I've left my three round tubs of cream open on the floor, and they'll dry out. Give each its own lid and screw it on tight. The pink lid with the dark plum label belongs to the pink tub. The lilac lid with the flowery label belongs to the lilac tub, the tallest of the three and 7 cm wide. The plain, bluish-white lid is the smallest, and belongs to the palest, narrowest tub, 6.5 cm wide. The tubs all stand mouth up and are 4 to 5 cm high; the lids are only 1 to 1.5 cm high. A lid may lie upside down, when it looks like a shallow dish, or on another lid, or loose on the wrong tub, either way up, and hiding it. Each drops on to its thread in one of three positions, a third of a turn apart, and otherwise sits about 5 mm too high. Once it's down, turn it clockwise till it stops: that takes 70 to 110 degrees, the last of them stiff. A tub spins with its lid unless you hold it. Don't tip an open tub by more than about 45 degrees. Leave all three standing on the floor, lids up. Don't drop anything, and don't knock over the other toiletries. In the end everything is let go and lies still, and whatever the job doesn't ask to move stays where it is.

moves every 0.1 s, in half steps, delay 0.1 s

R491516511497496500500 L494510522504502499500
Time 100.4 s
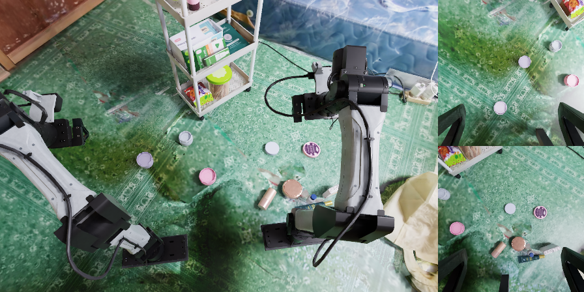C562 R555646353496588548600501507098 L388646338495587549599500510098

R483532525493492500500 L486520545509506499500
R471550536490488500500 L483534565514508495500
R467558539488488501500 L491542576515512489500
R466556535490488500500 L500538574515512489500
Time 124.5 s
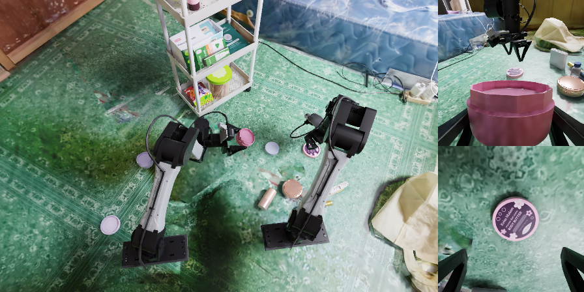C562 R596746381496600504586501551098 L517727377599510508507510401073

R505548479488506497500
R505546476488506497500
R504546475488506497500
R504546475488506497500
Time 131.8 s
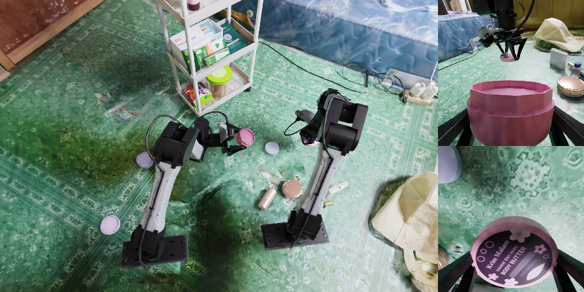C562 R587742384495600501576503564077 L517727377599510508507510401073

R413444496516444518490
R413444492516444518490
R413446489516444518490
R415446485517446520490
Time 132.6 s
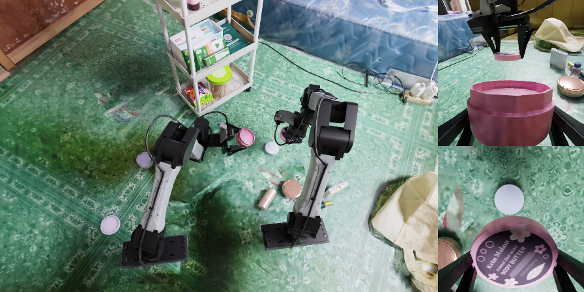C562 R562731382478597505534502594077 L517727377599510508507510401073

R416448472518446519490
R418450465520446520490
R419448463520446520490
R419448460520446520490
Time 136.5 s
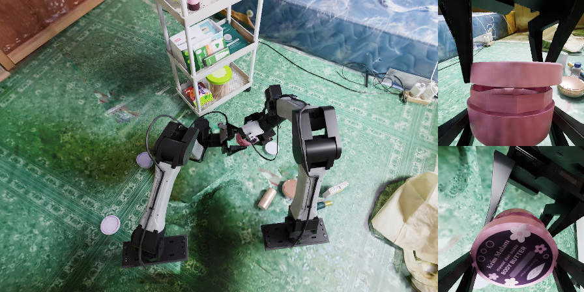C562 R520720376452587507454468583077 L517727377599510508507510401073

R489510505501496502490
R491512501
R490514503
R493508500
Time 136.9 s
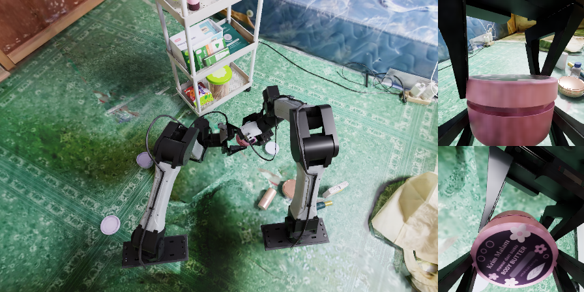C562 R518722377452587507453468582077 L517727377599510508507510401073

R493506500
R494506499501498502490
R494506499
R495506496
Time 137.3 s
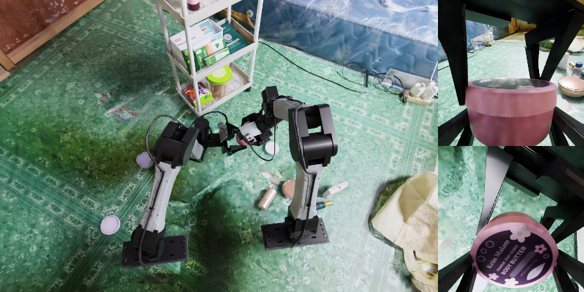C562 R518723378452587507452467581077 L517727378599510509508510401073

R496506495
R496506495
R496506495
R496506495
R496506495
R496506495 L502500496
R498506494 L502500496
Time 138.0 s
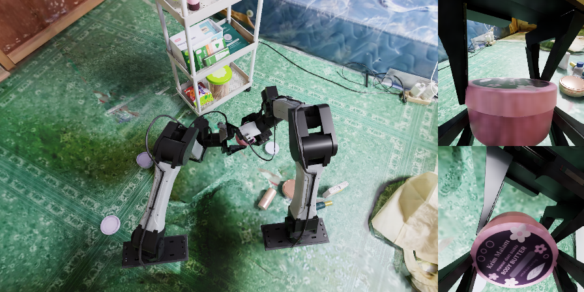C562 R517723378451587508452466581077 L516727378599510509508510401073

R498506494 L504500495
R498506494 L504500495
R498506494 L504500495
R498506494 L502500496
R498506494 L504500495
R498504494 L504500495
R498504494 L504500495
R498504494 L504500495
R500504493 L504500495
R500504493 L504500495
R498504494 L504500495
R498504494 L504500495
R498504494 L502500496
R500504493484522502490 L502500496
R500504493471544504490 L502500496
R500504493460564507490 L502500496
R500504493454576508490 L503498498
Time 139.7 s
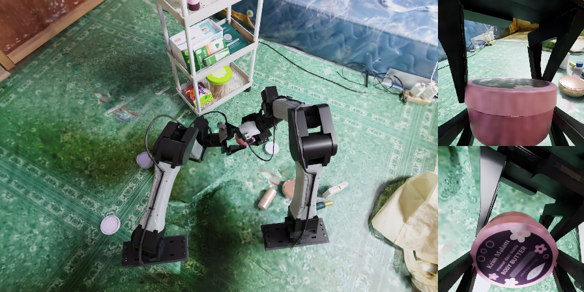C562 R517723378451587507460470587077 L516727378599511509508509401073

R501504494451582508490 L503498498
R501502494449586508490 L505498496
R501502494449590508490 L506498498
R502502496446590507490 L504498499
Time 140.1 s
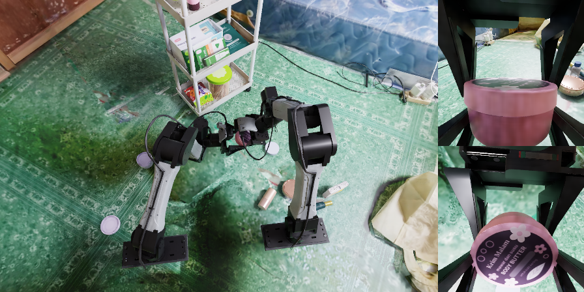C562 R517723377451587507493488599077 L516727378599511508507509401073

R504504495446592507490 L507498500
R503502498446592507490 L507498500
R505502496446592507490 L508498501
R503502498447592506490 L508498501
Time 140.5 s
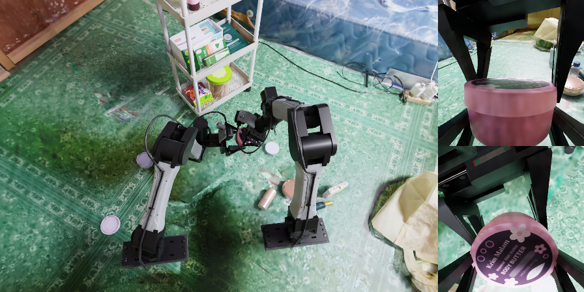C562 R516723377450587506531511594077 L515727377599510508507509401073

R503502498447592506490 L507498503
R503502498449592508490 L507498503
R504502499447594506490 L508498504
R504502499446598507490 L508496504504496499490
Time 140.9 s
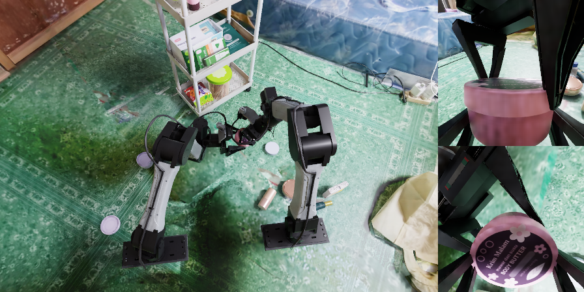C562 R516723377450587506561530574077 L515727377599510506506508400073

R500500500500500500490 L509496506506494501490
R500500500500500500490 L511496509510492500490
R504498502 L514494512513490501490
R506496498 L515496507508494501490
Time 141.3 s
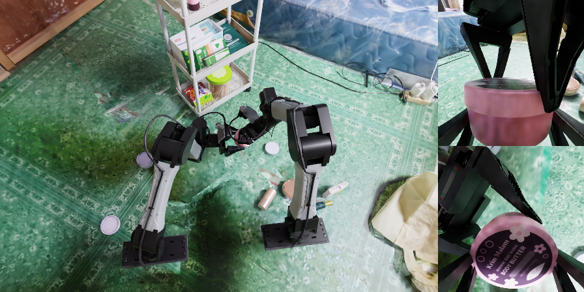C562 R515723376450586506567534566077 L515728377599510506505506400073

R506494498 L515496507508494501490
R506494498 L515496507508494501490
R506494498488518501490 L515496507508494501490
R506494498481530501490 L515496507508494501490
R506494498474544504490 L515496507508494501490
R504494499466558505490 L515496507508494501490
R500500500500500500490 L513494508508494501490
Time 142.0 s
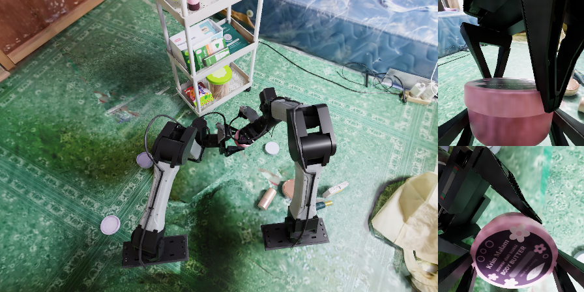C562 R515723376450587505567535565077 L515728376599510505504505400073

R500500500500500500490 L513494511513492501490
R502498499 L514494512513492501490
R502498496 L513496508508494501490
R504496495496504501490 L513496508508494501490
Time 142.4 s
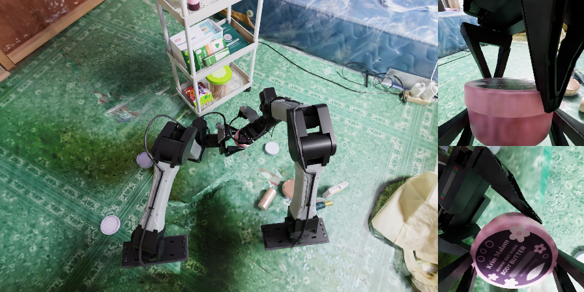C562 R515723376450587506567534566077 L515728377599510506505506400073

R506494495496504501490 L513494508508494501490
R505494496496504501490 L513494508508494501490
R504494495496504501490 L513496508508494501490
R502494496496506501490 L510494507508494501490
R502494496496506501490 L510494507508494501490
R504494495496506501490 L510494507508494501526
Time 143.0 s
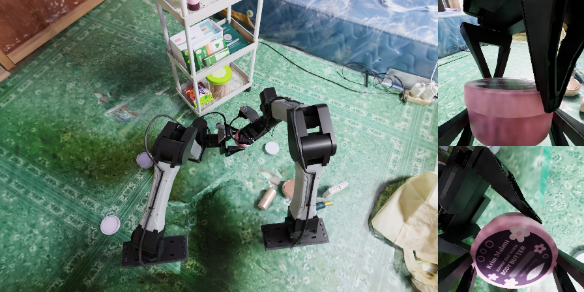C562 R515723376450587506567534566077 L515728377599510506505506400073

R504494495496506501490 L510494507508494501526
R504494495496506501490 L505496506507494500522
R506490498 L483504515500492503500
R506486501 L447508519495490504500
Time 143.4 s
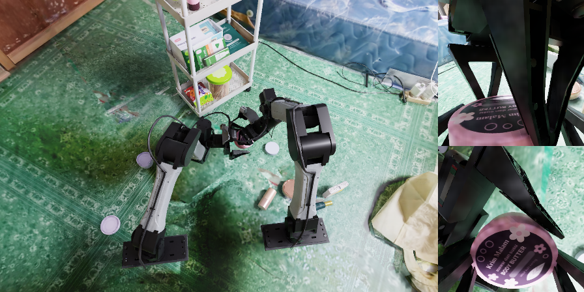C562 R515724376450587505567535565077 L519725375600508504503513401097

R506486501 L420508516494490505500
R508486501 L395506519492488503500
R511484502 L386510516490488503500
R511484502 L399514511488490501500
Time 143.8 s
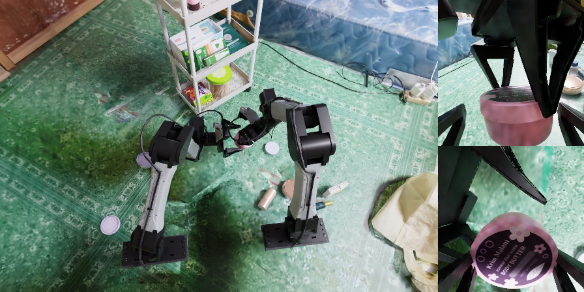C562 R515724375450587504568535565077 L511723377599509508506515401097

R517482503500500500490 L405514515487486502500
R524480502 L405514522486482501500
R525480507 L415514522486482501500
R501490504505490494490 L409514524486480501500
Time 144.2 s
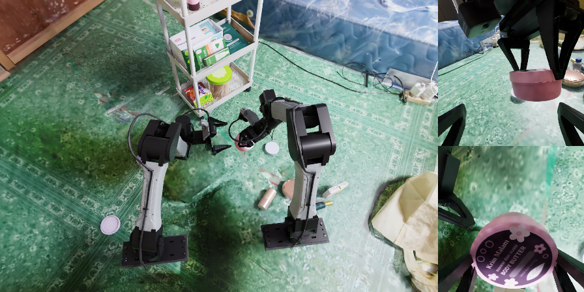C562 R516724373451587501567537564077 L498723381599509514513515402097

R475502493502482486490 L406512524483480500500
R470506492504480485490 L414512521483482500500
R456510487503476480490 L408512520484480499500
R456512487506474478490 L406514516484478499500
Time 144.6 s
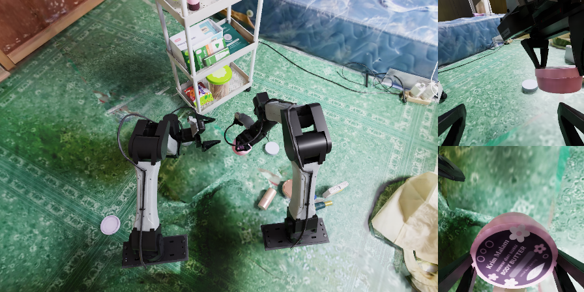C562 R512727369456589495564536568077 L487722386597509523521513403097

R461510491506476478490 L412516512484480499500
R461514487506474478490 L406514514483478497500
R459514485507474475490 L402512512483478497500
R466510490509476479490 L411514507482480496500
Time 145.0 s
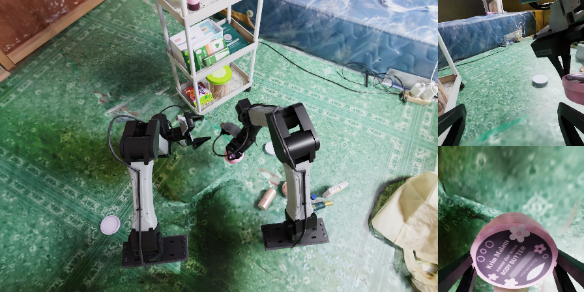C562 R503733362467593487557531576077 L476721390595509531530513406097

R465512486509474479490 L406514504482480496500
R465514486510474476490 L402514502479478495500
R471510491509478479490 L413514499479480495500
R469512485512476479490 L407512498481478494500
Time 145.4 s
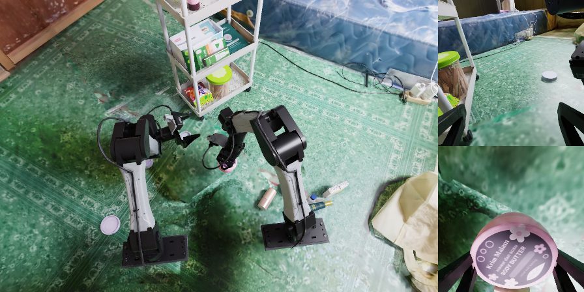C562 R496738355480596482547526584077 L464720393591509540539511409097

R469514485514474478490 L403514496481478494500
R473510490512478479490 L411516493481480494500
R472514486512476479490 L407514491481478494500
R472514486515474479490 L405512488483478493500
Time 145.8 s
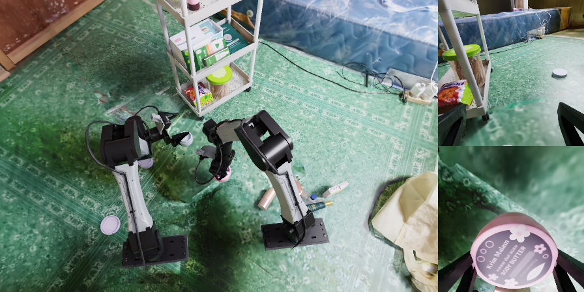C562 R490743347493598481536520591077 L452719395587509549548509413097

R477510492516478481490 L413514486483480493500
R473512507518484487490 L408516482481478491500
R468514528520492493490 L404516480483478490500
R474510536519496496490 L416516479483480490500
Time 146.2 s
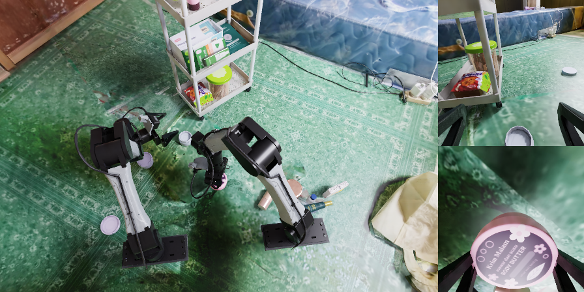C562 R486747341504598483525516595077 L440718395582510557556508418097

R469510542520500500490 L409514477483478490500
R464512549520504503490 L410512474482478488500
R464508549518504504490 L417512474483480490500
R468508545518504504490 L420514474482480488500
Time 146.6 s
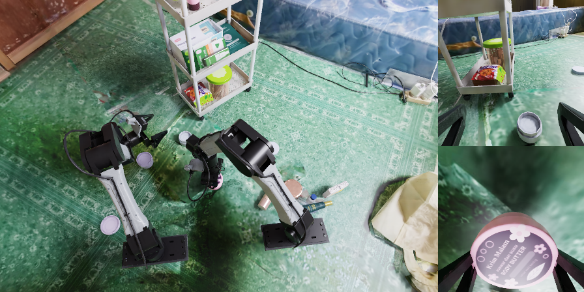C562 R482752343504599488524510597077 L427718394576509564564507423097

R471506541518504504490 L430516474485484489500
R471504541517504503490 L437518474486484491500
R475500538514504502490 L444518474487486489500
R480498537514504502490 L461522487491490494500
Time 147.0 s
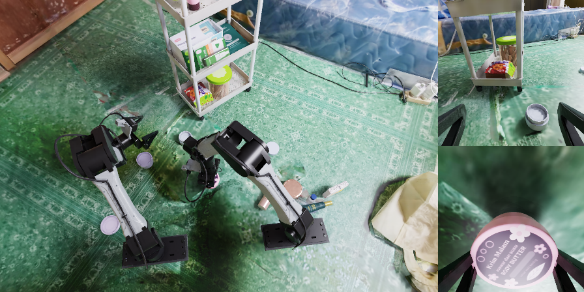C562 R478756346502600492524507597077 L418717393571510569569506428097

R483498535512504503490 L471526494495492496500
R486498532511504502490 L478530501497494500500
R487496529511504502490 L478534504497494500500
R487494529511502502490 L481542504496494498500
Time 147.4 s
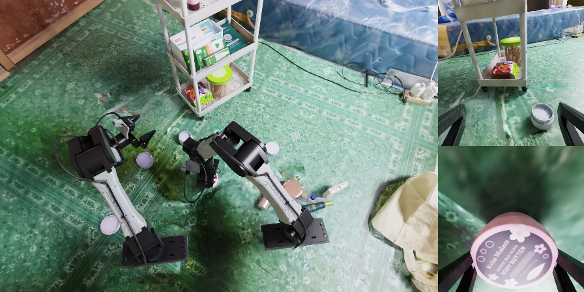C562 R478759346501600494525506597077 L416715394570509571570510429097

R488492528511502502490 L482552503494494499500
R491494529510502500490 L485562503492494499500
R492494526508502501490 L487562499490494497500
R493494525507502500490 L489558495486494495500
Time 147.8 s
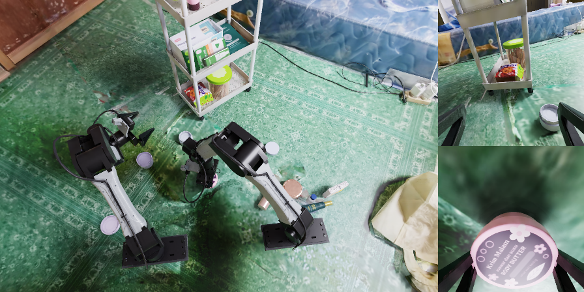C562 R477759347500600495525505597077 L415715396570507571569517430097

R493494525507502500490 L487556492485492493500
R493494525507502500490 L486554491485492493500
R495494524507502500490 L486554491484492492500
R495494524507502500490 L486554491484492492500
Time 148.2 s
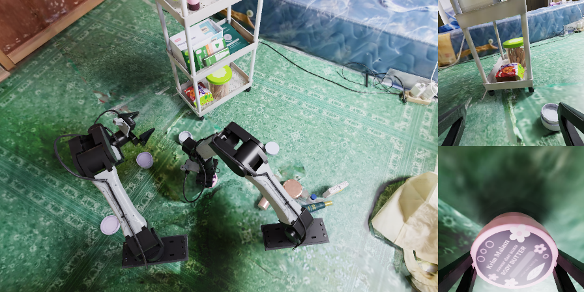C562 R477759347500600495525505597077 L415715397570507571569519430097

R496494522507502500490 L486554491484492492500
R496494522507502500490 L486554491484494492500
R496494522507502500490 L486554491484494492500
R496494522507502500490 L487554489484494492500
R496494522507502500490 L487554489483494490500
R496494522507502500490 L487554489483494490500
R498494518506502498490 L487554489483494490500
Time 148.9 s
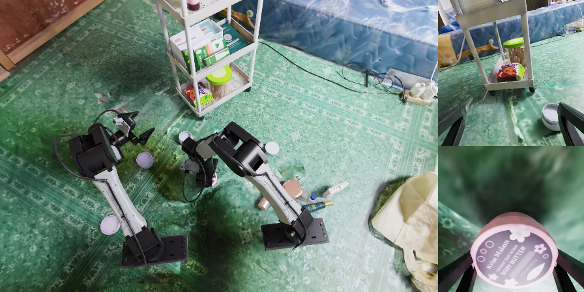C562 R476759348500600496525504597077 L415715397570507571569519430097

R499494513 L487554489483494490500
R500494510 L487554489483494490500
R500494507 L487554489483494490500
R500494507 L487548489484494492500
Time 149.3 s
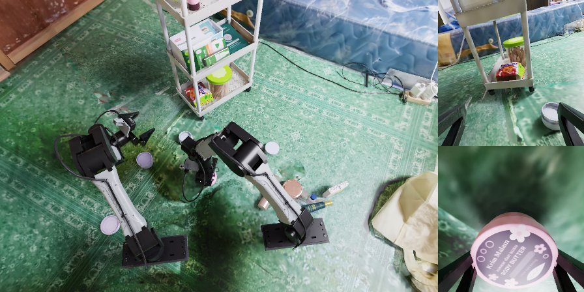C562 R476759349501600497525502597077 L415717396570508571569518430097

R499494506 L490530493490494493500
R499494506 L489512495495494496500
R499494506 L490508497496496498500
R498496504 L490508497496496498500
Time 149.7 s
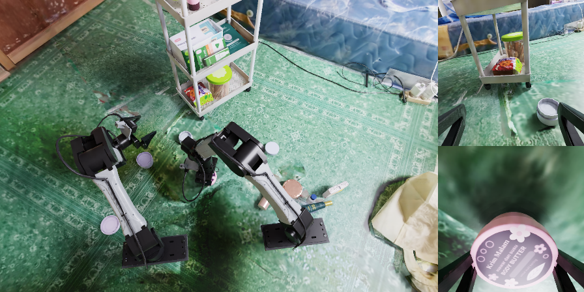C562 R476759350501600498525502597077 L416721396570509571570514430097

R500496503 L489506495
R500496503 L489506495
R500496503 L492506496
R500496503 L492506496
R500496503 L491506494
R498494501501500502523 L491506494
R498494501501500502523 L491506494
R500490500500500500519 L491506494
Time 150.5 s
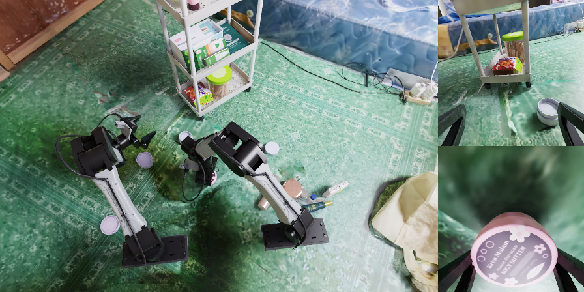C562 R476759350501600498525502597088 L416721396570509571570513430097

R501486502 L491506494
R500464503 L492506496
R498442504 L494506495
R487416519505506506500 L498506497
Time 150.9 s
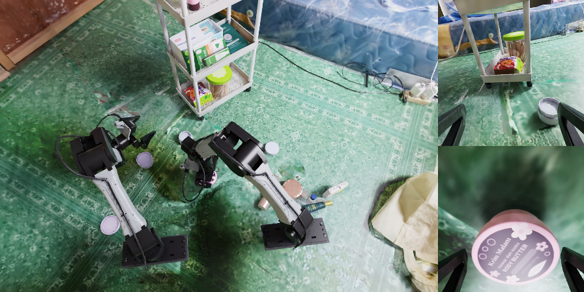C562 R477759349503600496525503597098 L415721396569509572571513430097

R471390538511510515500 L499506496
R453402568518520522500 L499506496
R451428585522528526500 L499506496
R466456572515528521500 L499506496
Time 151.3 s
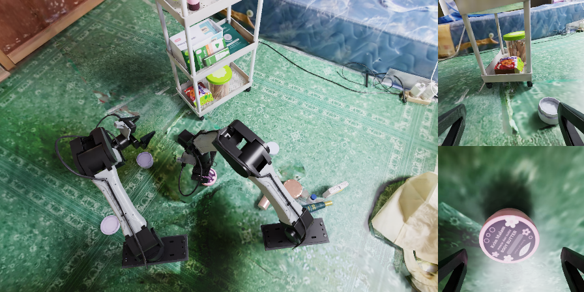C562 R473749353499600500529500596098 L414721396569509572571513431097

R474468570512530521500 L499506496
R469474579514532522500 L500506497
R473482569510528520500 L502506496
R482494567506530518500 L502504496
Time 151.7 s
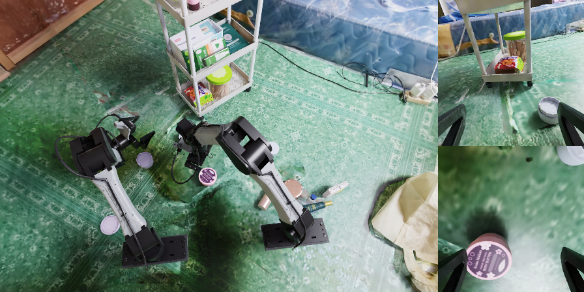C562 R467744366489599510543495590098 L414721396569509572571513431097

R483500569506532518500 L502504496
R485500561506528518500 L502504499
R485496565505530521500
R484494573506532523500
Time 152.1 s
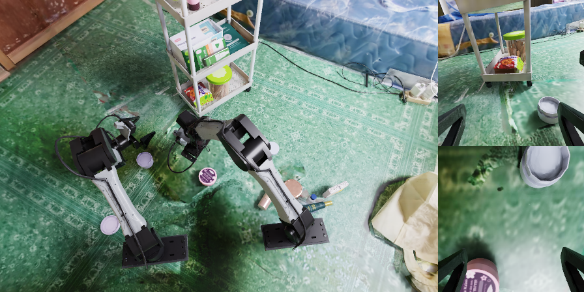C562 R464744376483597518556494583098 L414722395569509572571513431097

R487494564505528521500
R490496564504530522500
R488494565505528524500
R489496560504524522500
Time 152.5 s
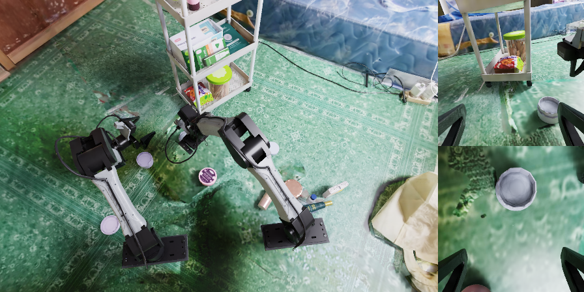C562 R461744387476593527568496573098 L414722395569509572571512431097

R485500548504520519500
R478502538505516516500
R479504525502510513500
R479504515503506510500
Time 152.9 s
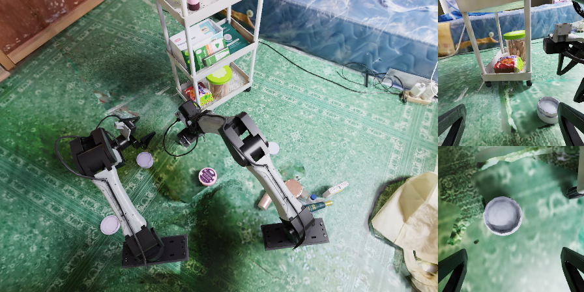C562 R458744395472590534575499566098 L414722395569509572571512431097

R477502512501504509500
R475502510503504508500
R478502511503504508500
R484502505502502506500
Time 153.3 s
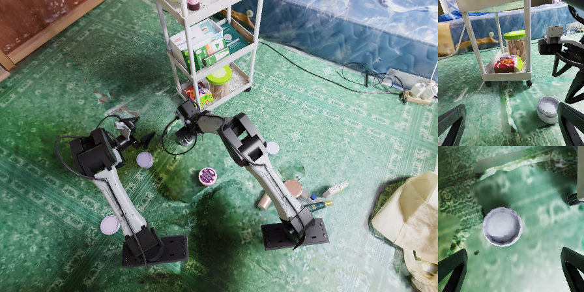C562 R456745398470588536577501563098 L414722395569509572571512431097

R480500502502500506500
R477500502504500505500
R472500503505500506500
R478500501
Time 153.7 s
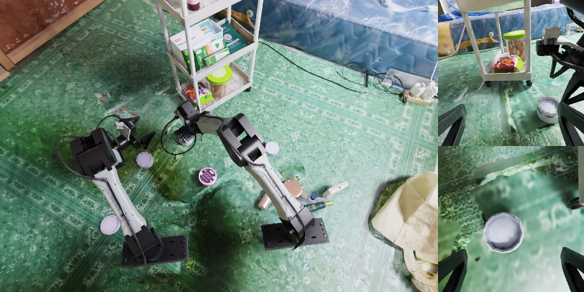C562 R454745399468587538578502562098 L414722395569509572571512431097

R486500501
R491498501
R491498501
R493498500
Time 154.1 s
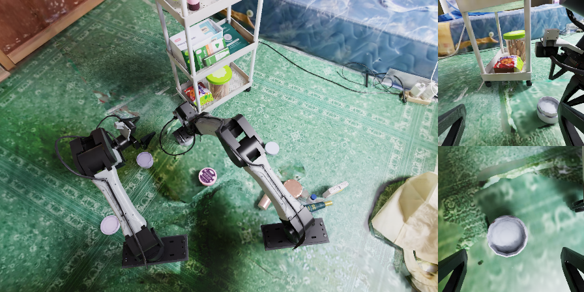C562 R453746399467586538578502562098 L414722395569509572571512431097

R493498500
R493498500
R493498500
R493498500
R493498500
R493498500
R493498500
R494498499
R494498499
R494500499
R494500499
R494500499
R494498499
R494498499
R494498499
R494498499
R496498501
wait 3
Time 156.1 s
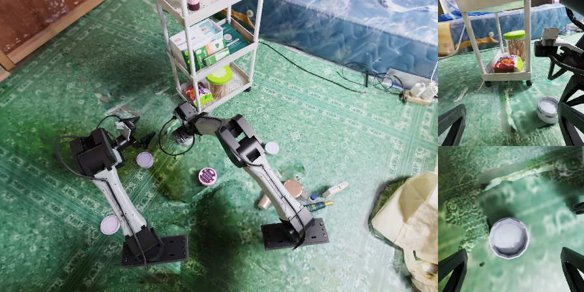C562 R452745399467586538578502562098 L414722395569509572571512431097

hold
R504514492495500496500
R507528485488502494500
R495538494492502496500
R482538506497500500500
R483526507
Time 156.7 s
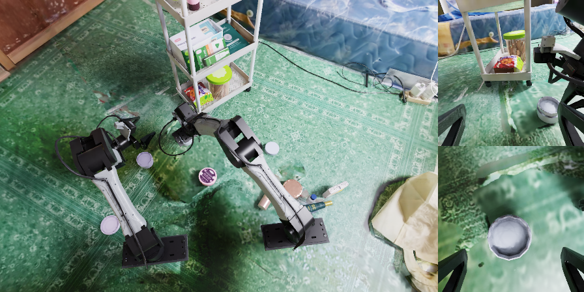C562 R452749399468588536579503562098 L414722395569509572571512431097

R486520508502498503500
R489514508
R487516509505498504500
R492512506
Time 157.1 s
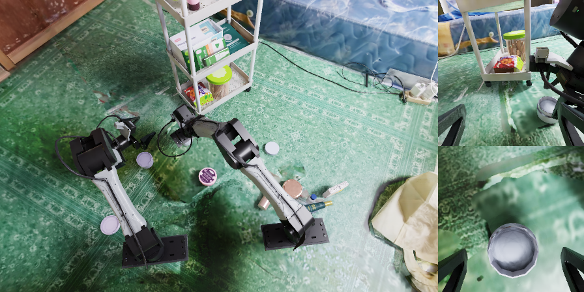C562 R449753401467586538578503562098 L414722395569509572571512431097

R497514500
R499514498
R497514500
R499516498
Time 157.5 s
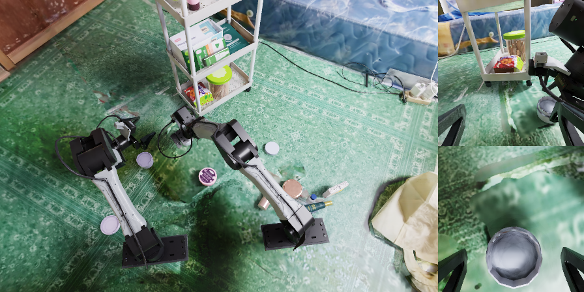C562 R448756401466586538578503562098 L414722395569509572571512431097

R502510496
R504500495
R504498495
R505500494
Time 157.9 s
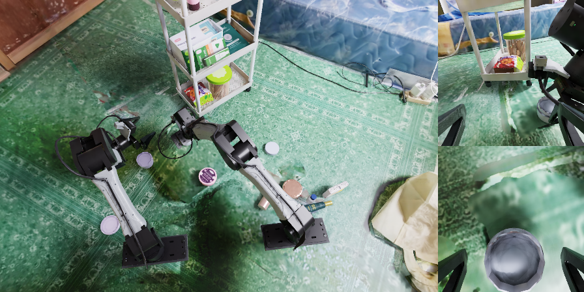C562 R448757402466585539578503562098 L414722395569509572571512431097

R507500493
R505500494
R507500493
R507500493
R507500493
R507500493
R507500493
R505500494
R505500494
R505500494
R505500494
R505500494
R505498494
R502494496
R500490500
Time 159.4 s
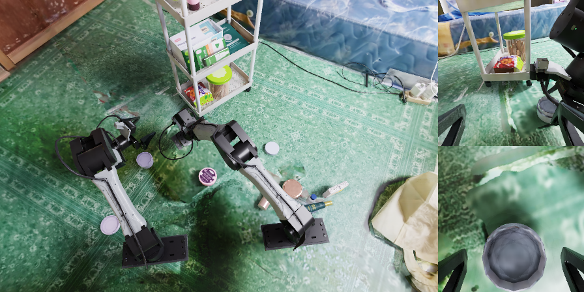C562 R449759400467586538578503562098 L414722395569509572571512431097

R498486504
R496484505
R496484505
R496484505
R496484505
R496484505
R496484505
R496484505
R496484505
R496486505
R496484505
R496484505
R496486505
R496484505
R496484505
R496484505
R496484505
R496486505
R496486505
R496486505
R496486505
R496486505
R496486505
R496486505
R496486505
R496486505
R495486504
R498488504
